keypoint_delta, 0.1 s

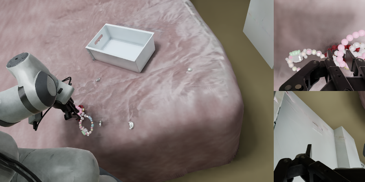R 450 312 44, 27 86 43, -86 2 51, 88. L -431 667 401, 1 100 0, -35 0 94, 29. Camera 696, -20 80 57, 97 25 0

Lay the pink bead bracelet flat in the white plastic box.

L497502504498500502501500494
